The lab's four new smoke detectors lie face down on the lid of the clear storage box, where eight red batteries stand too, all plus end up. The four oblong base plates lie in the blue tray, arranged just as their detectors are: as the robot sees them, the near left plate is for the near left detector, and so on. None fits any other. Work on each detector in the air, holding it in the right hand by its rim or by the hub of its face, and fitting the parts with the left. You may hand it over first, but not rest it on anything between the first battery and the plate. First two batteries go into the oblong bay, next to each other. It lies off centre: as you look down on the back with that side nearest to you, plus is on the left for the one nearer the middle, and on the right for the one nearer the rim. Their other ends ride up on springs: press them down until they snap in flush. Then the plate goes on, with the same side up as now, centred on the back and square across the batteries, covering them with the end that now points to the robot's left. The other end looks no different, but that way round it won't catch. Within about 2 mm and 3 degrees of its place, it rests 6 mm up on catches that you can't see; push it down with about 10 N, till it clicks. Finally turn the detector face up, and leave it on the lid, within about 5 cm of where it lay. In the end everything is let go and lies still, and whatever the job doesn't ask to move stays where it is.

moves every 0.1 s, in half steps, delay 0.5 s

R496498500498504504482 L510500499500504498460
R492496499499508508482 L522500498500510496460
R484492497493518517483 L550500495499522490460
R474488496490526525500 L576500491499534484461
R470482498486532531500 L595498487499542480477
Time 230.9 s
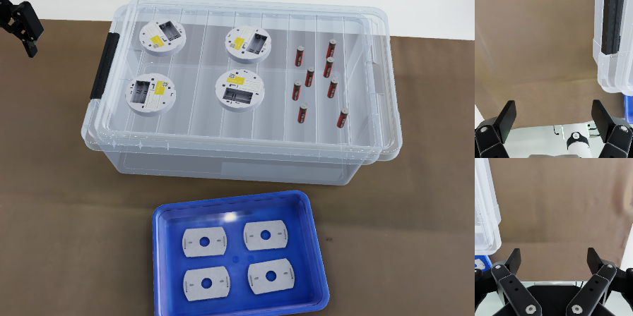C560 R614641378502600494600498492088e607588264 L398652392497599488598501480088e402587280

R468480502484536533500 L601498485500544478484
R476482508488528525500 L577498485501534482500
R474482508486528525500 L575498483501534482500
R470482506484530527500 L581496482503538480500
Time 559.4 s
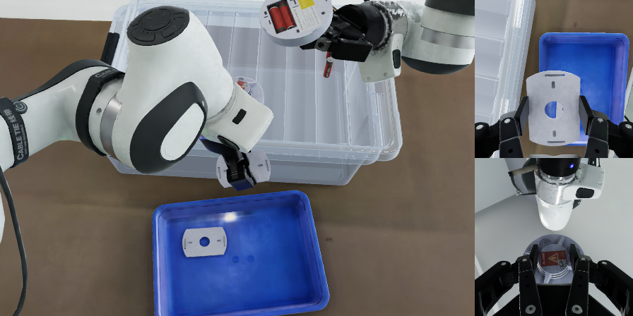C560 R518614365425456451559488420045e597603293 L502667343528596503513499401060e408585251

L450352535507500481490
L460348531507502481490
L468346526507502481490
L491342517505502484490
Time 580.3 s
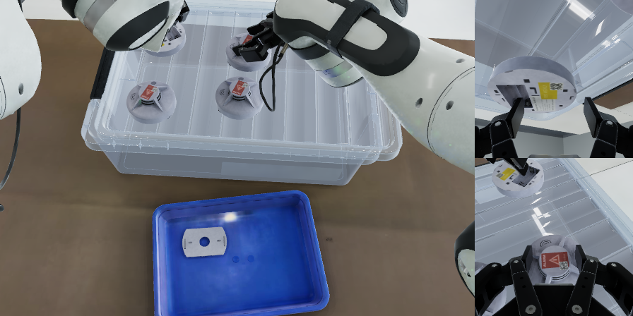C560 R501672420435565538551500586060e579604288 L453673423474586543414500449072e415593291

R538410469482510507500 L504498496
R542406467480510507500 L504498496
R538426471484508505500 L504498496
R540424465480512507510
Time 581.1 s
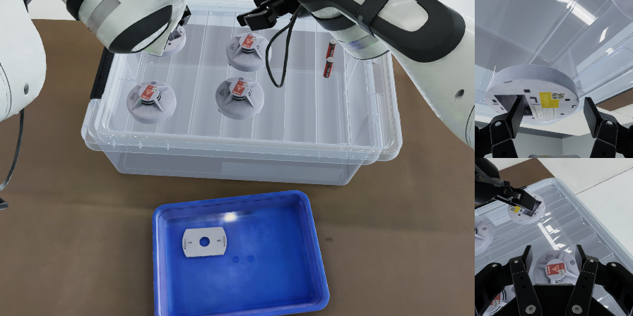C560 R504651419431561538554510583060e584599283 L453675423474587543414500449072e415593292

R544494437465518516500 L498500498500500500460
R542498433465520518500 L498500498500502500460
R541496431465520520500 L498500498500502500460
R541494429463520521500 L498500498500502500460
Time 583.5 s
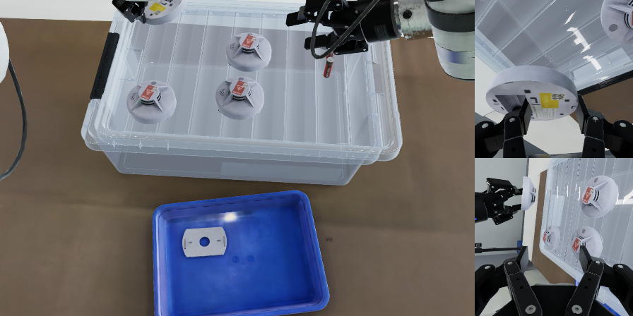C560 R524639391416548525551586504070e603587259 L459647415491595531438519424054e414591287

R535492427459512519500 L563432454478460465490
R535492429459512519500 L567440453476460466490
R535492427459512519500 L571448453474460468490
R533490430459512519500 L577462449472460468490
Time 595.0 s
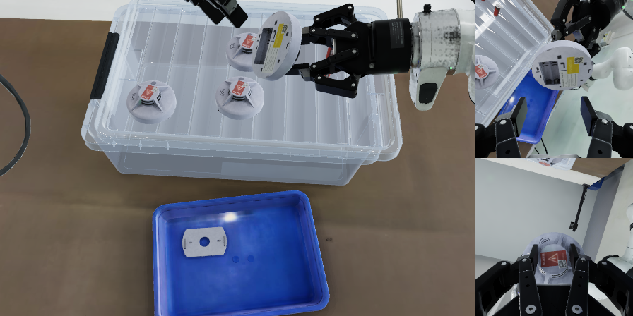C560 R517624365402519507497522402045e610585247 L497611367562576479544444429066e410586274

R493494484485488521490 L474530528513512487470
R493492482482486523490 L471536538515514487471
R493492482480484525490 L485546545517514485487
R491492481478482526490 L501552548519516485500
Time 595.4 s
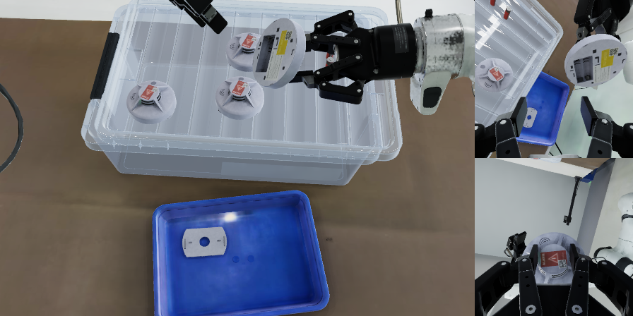C560 R517624361401515501502518402045e611585247 L491618372564574480538447424066e408586275

R491494487480484523490 L512538535517514487500
R491494489481486521490 L538532525517514487500
R491492489481484521490 L559524518517512487500
R491490487481484521490 L575522513519514487500
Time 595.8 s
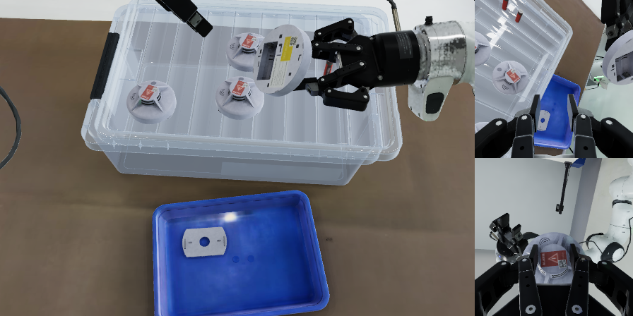C560 R517622356401507492509512401045e611585248 L486625379566573483533451420036e408587277

R491490487481484521490 L585526512519514487500
R491490489481484521490 L587526512519514487500
R491490489479482521490 L587528516519514487500
R492494499485488517490 L563512508513512489500
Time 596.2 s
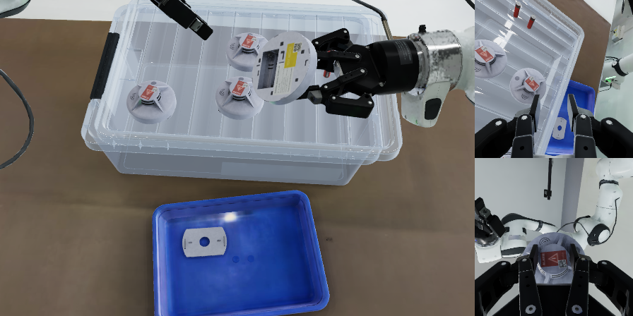C560 R516621350402496482518505402045e609585251 L488635387569571485527456415036e409588282

R490496501485488517490 L563510510513512491500
R490492499483486517490 L567508513517512489500
R489488493481482519490 L580510521519512487500
R490492503485488515490 L565502514515510489500
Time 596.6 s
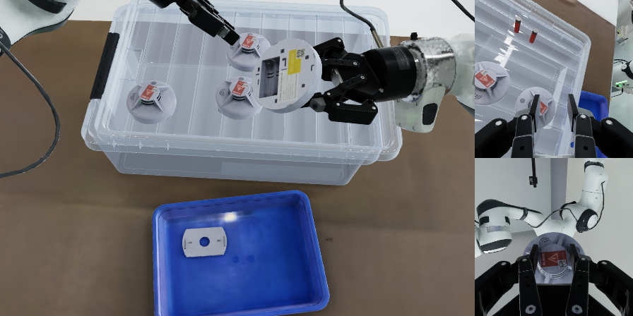C560 R516619345405486472528499404045e608586254 L499642391571569488522462410036e412590286

R490494503487488515490 L569504517515512489500
R488492501485486515490 L574504521517512489500
R488488495483482517490 L584508526519512487500
R486492503487486515490 L569500519515510487500
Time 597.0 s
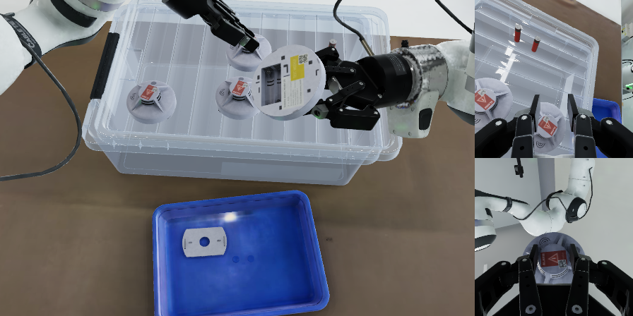C560 R516617340410476464538494408045e606586258 L509649394573568491517468407036e415593291

R486494503487486515490 L572504521515512487500
R486492501487484515490 L574506523517512487500
R486490499485482515490 L578508525519512487500
R486492503487484513490 L578518523521514485500
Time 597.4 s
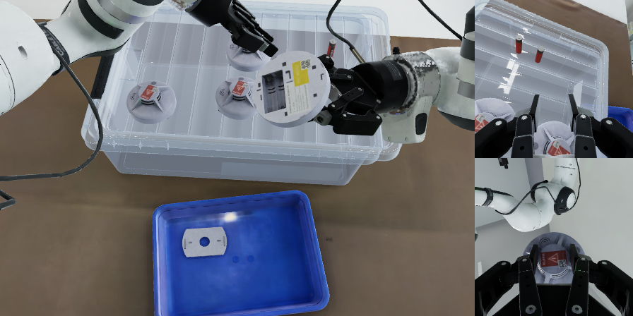C560 R516616336414470459545492411045e605587260 L516655397574567493515473405036e417595295

R485496509489488511490 L569522517523514484500
R485498513491490509490 L557518514521512485500
R485498517493494509490 L543512509519510487500
R485498519494498506490 L532502504517510489500
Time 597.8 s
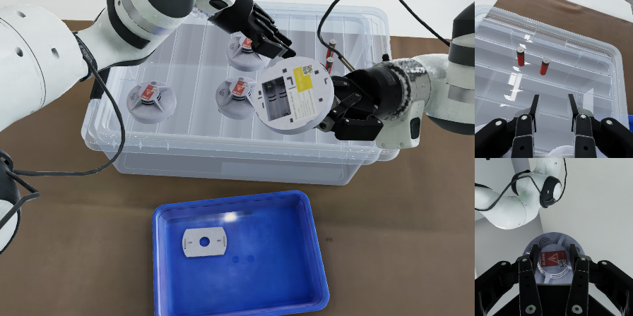C560 R516614332420463454553490416045e603587263 L525661400575565495511479403036e421599300

R485500521496500504490 L526494500515510489500
R486500523 L522488498513508489500
R488500523 L520486497511506489500
R487500521496500504490 L518484495509506491500
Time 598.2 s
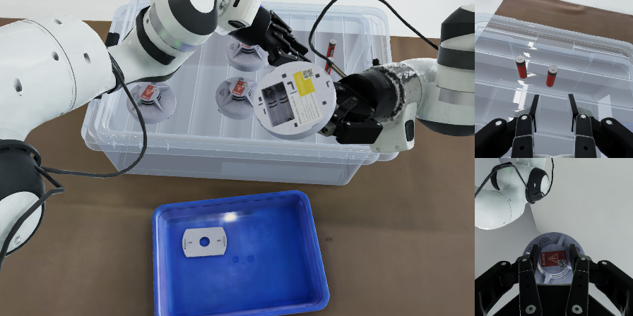C560 R516613330424458450559489420045e601588266 L533670403578563497506488401036e425603304

R487502519 L516484493509506491500
R491504513 L515486491509506491500
R495504508 L515486491511506491500
L513482491509506491500
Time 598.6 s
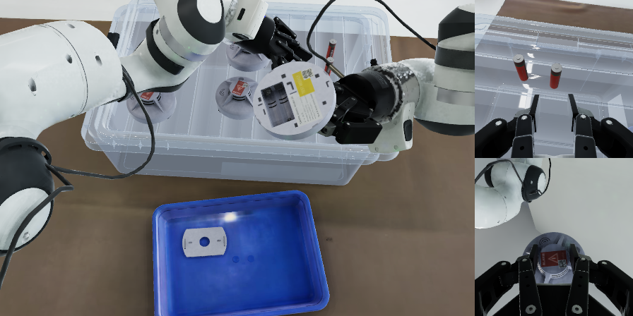C560 R515613330425457449560489421045e600588266 L536674404579561499503493400036e426605306

L511478491507506491500
R502494498 L509472491505504492500
R504496496 L510470493504504494500
R504496496 L507468491504504494500
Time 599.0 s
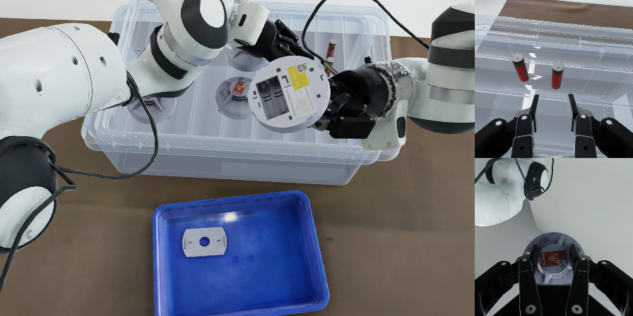C560 R514614332426455450560489421045e599589268 L537677404580561499502496400036e426606307

R504498496 L509468491504504494500
R504498496 L508468493504504494500
R504498496 L502472496504502496500
R504498496 L498480498
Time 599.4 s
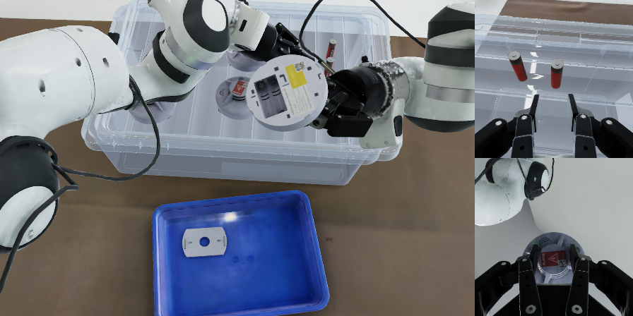C560 R513614333426455450561489421045e598590270 L537678404580560500502498400036e427606308

R504498496 L496488498
R504498496 L496496496
R504498496 L498502494
R502498496 L498506494
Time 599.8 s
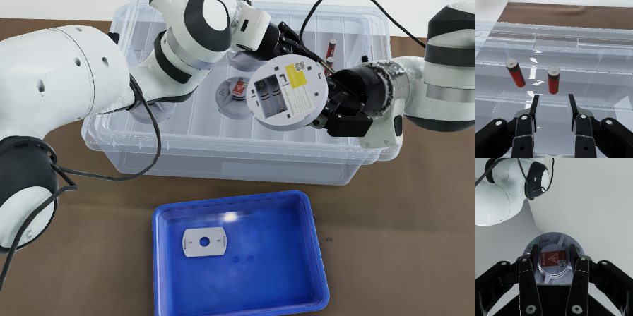C560 R513614333426455450561489421045e598590270 L539676404581559500500499400036e426606307

L498506494
L498506494
L498504496
hold
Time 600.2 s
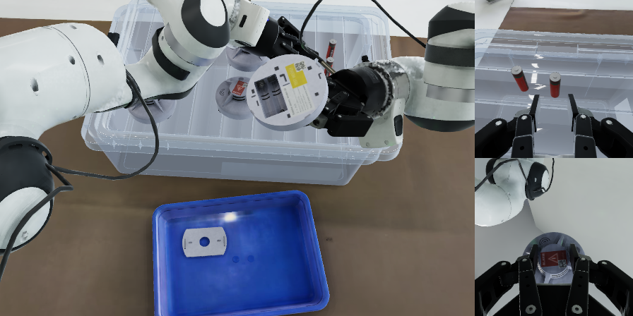C560 R513613333426455450561489421045e598590270 L539674404582558500500500400036e426606307

hold
hold
hold
hold
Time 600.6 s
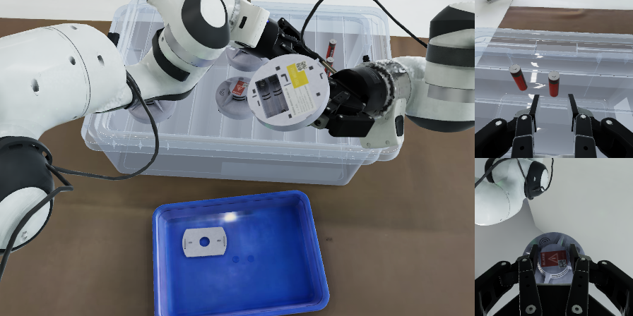C560 R514613332426455450561489421045e598589269 L539674404582558500500500400036e426606307

hold
hold
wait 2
L504502500
L510506501
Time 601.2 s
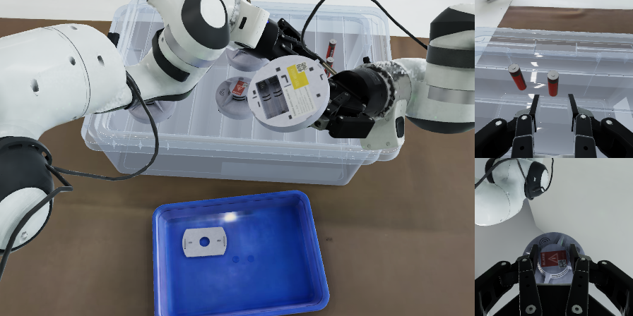C560 R514613332426455450560489421045e599589269 L539675403582558500500500400036e426605307

L520512501
L528520500
L534524502
L539528507
L537526511
L533524518
L530518522502496498492
L526512524502496498492
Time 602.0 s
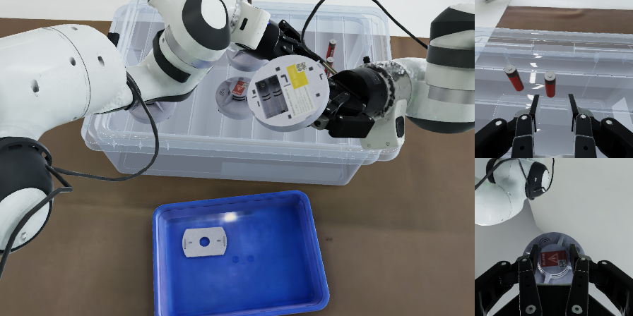C560 R514613332426455450560489421045e599589269 L539675402582558499499499400036e426605307

L524508524502496498493
L524506524
L524506524
L524508524
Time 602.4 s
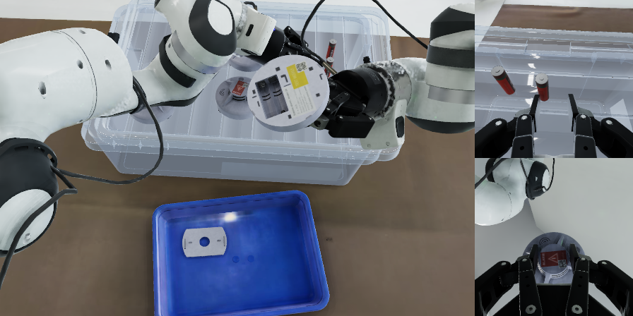C560 R514613332426455450560489421045e599589269 L541677400581558498498498400036e427606307

L522508523
L517506517
L511502511
L502498506
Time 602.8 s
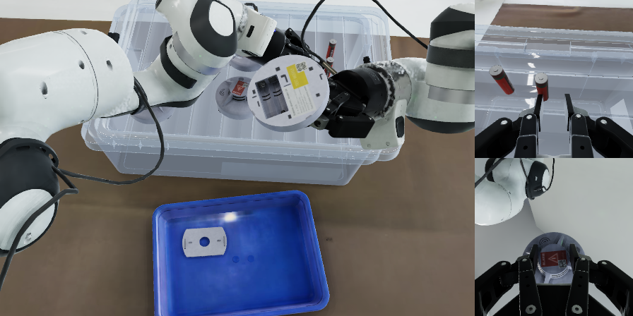C560 R514613332426455450560489421045e599589269 L542678401581558498499498400028e427607307

L498494500
L496494496
L494498494500500502472
L494498494500500502472
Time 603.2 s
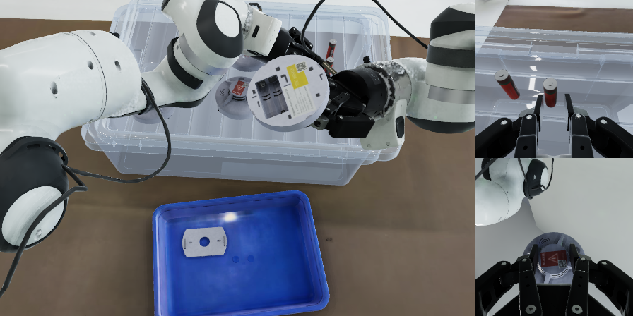C560 R514613332426455450560489421045e599589269 L545679403582557499500499400028e429609309

L494500494500500502473
L494500494500500502486
L494500494500500502487
L494500494500500502487
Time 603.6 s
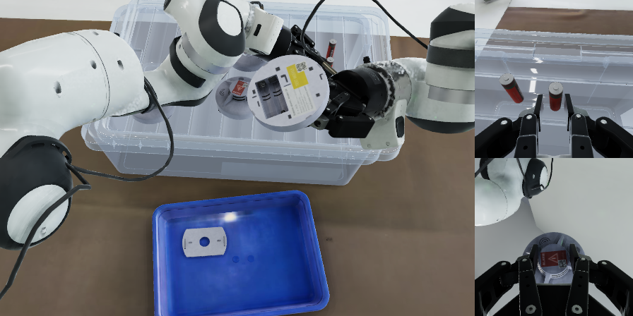C560 R514613332426455450560489421045e599589269 L545679404582557500500500400028e429610310

L494500494
L494500494
L494500494
L494502494
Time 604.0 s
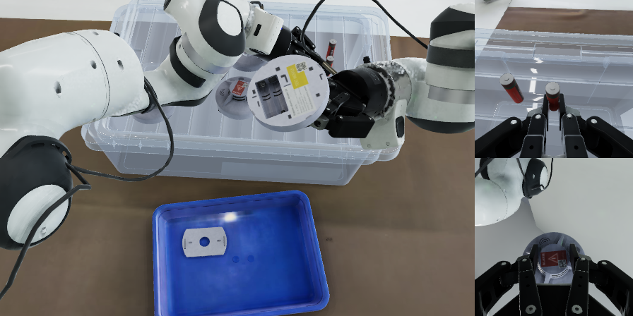C560 R514613332426455450560489421045e599589269 L545679404582557500500500400013e429610310

L496494496
L496484498
L496464500
L494446500
L476438496505504508490
L457436491511508513490
L436444478515512521490
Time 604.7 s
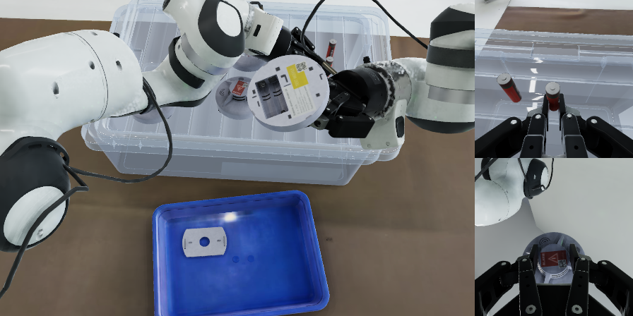C560 R514613332426455450560489421045e599589269 L545678403582557500500500400013e429609309

L421452465518514525490
L427466461514512523490
L430472447514512523490
L433476436514512523490
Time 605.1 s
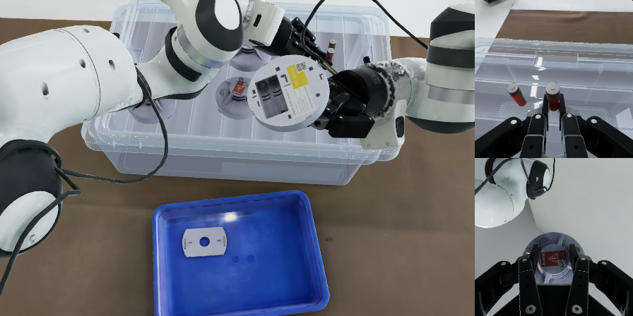C560 R514613332426455450560489421045e599589269 L544671403581559502501502400013e428606306

L433476426514512525490
L450484441509510517490
L448480437509510517490
L445480436509512519490
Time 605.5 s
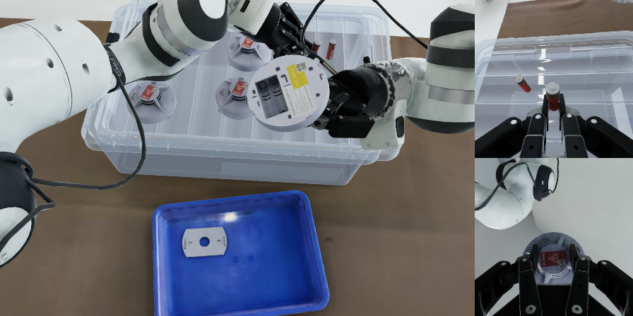C560 R514613332426455450560489421045e599589269 L533662400573568504494513401013e424599298

L441478428512514523490
L454480439509510519490
L451476435509510519490
L449474431509512519490
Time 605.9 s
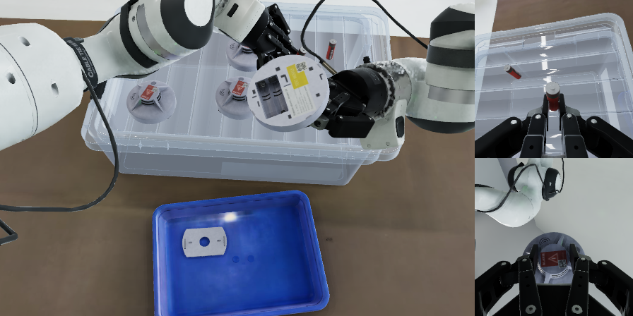C560 R514613332426455450560489421045e599589269 L526659392567574506489518402013e420593289

L443472426511514521490
L454476439509510517490
L452474437509510517490
L449474433509512519490
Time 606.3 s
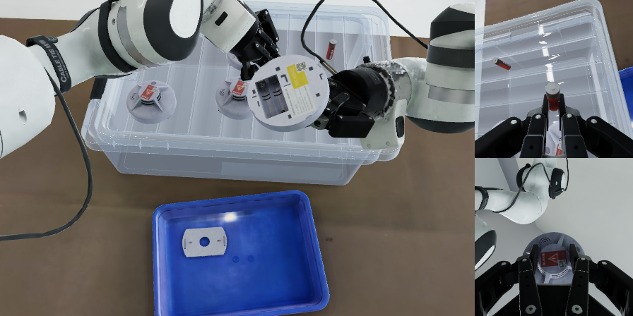C560 R514613332426455450560489421045e599589269 L519655384559580508482523404013e416589279

L445472426511514521490
L456476439509510517490
L453472435509510517490
L451472433511512519490
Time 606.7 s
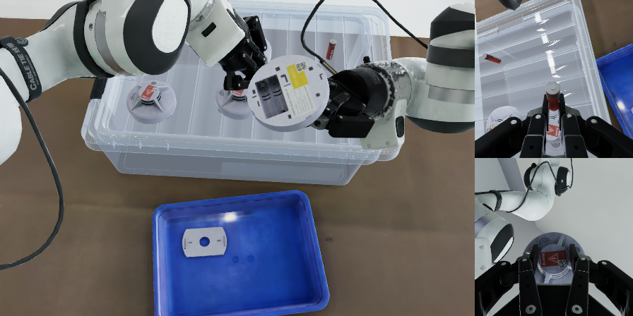C560 R514613332426455450560489421045e599589269 L510651374551585511474528407013e412586268

L447468425511514521490
L460474439509512515490
L457472435511512515490
L453472433513514517490
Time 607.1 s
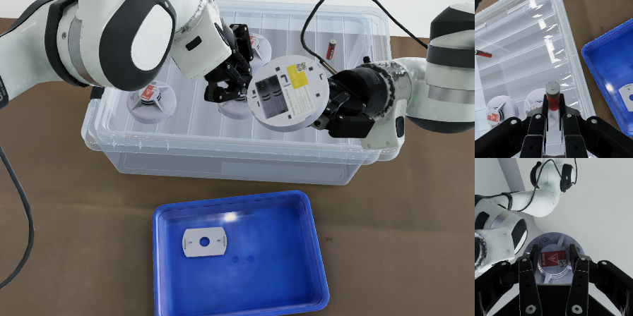C560 R514613332426455450560489421045e599589269 L504647367544589514467530410013e408585259

L447470427515518521490
L460474439513516517490
L456470437515518515490
L453470433515518517490
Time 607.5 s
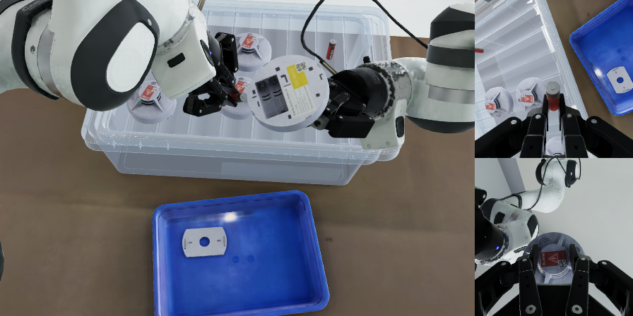C560 R514613332426455450560489421045e599589269 L496643358536592517460532414013e404585249

L445468428517520519490
L458472439515518515490
L455470435517518515490
L451470433517520515490
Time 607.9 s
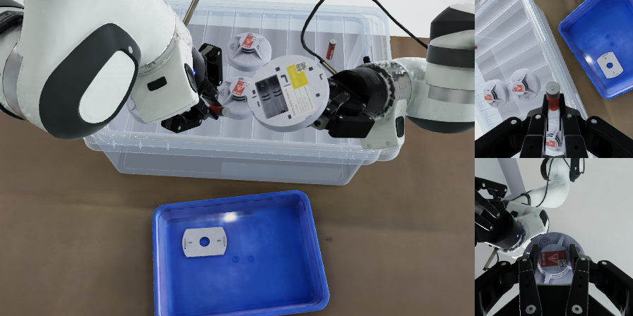C560 R514613332426455450560489421045e599589269 L489639350529593522454534418013e400587238

L447466425519522517490
L458472439515518513490
L457456433521520517490
L455444427527524520490
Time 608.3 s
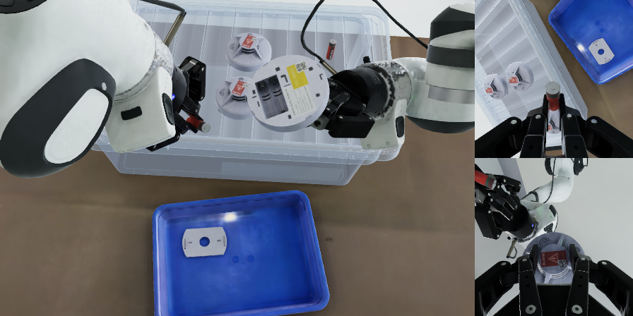C560 R514613332426455450560489421045e599589269 L482635341524593528447537423013e395590228

L482416441534526524490
L509392455536528526490
L541374479538526527490
L564360500536526528490
